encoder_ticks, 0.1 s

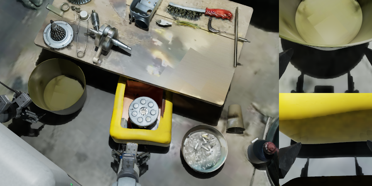R joints -87 55 1 96 18 -18 2, 281 -154 70, 53 31 -79, 51 -86 0, 101. L joints 108 -45 -8 -104 -34 6 -17, 195 255 95, 57 -14 -81, -23 -97 0, 101. Camera 155 -278 1476, 22 16 -96, 58 -82 0
1058,2673,2056,3137,2255,1838,2069,101,3272,1531,1960,864,1656,2121,1851,101

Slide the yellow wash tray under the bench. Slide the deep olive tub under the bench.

1086,2704,2047,3119,2250,1825,2075,101,3222,1508,1974,894,1660,2144,1861,101
